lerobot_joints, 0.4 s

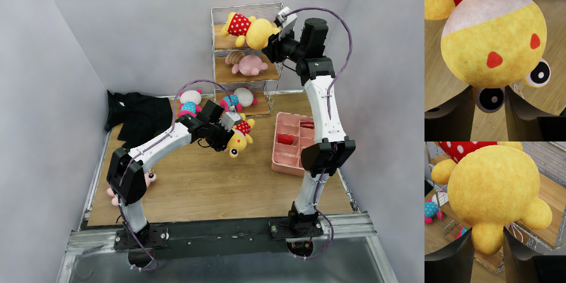R joints 2 108 131 -31 -30 -19, 526 -218 463, 85 51 -13, 53 -81 26, 31. L joints -46 105 93 -41 10 10, 307 -39 177, 30 -55 -78, -86 -51 4, 31. Camera -192 12 935, 56 -1 -83, -6 -100 -3
{"right_j1.pos": 1.8, "right_j2.pos": 108.3, "right_j3.pos": 131.4, "right_j4.pos": -31.2, "right_j5.pos": -29.7, "right_j6.pos": -19.3, "right_grip.pos": 38, "left_j1.pos": -46.0, "left_j2.pos": 104.6, "left_j3.pos": 92.9, "left_j4.pos": -40.5, "left_j5.pos": 10.0, "left_j6.pos": 9.8, "left_grip.pos": 38}

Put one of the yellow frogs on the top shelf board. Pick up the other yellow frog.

{"right_j1.pos": 4.2, "right_j2.pos": 113.3, "right_j3.pos": 133.0, "right_j4.pos": -24.2, "right_j5.pos": -18.5, "right_j6.pos": -16.5, "right_grip.pos": 0, "left_j1.pos": -46.0, "left_j2.pos": 104.5, "left_j3.pos": 93.4, "left_j4.pos": -37.3, "left_j5.pos": 6.9, "left_j6.pos": 9.0, "left_grip.pos": 0}
